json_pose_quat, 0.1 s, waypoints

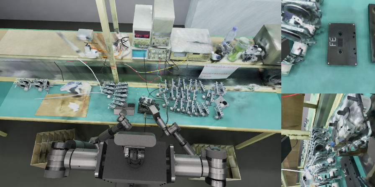R 497 -71 132, 85 42 -31, -20 -29 -94, 70. L 475 122 125, 64 -1 -77, 0 -100 1, 77. Camera -120 -31 1351, 51 3 -86, 6 -100 0
{"right": {"position": [0.497, -0.071, 0.132], "rotation": [0.469, -0.723, 0.367, -0.350], "gripper": 0.070}, "left": {"position": [0.475, 0.122, 0.125], "rotation": [0.004, 0.939, 0.001, 0.343], "gripper": 0.077}}

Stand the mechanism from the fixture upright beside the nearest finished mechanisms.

{"right": {"position": [0.497, -0.079, 0.122], "rotation": [0.523, -0.682, 0.391, -0.330]}, "left": {"position": [0.476, 0.123, 0.125], "rotation": [0.004, 0.939, -0.004, 0.343]}}
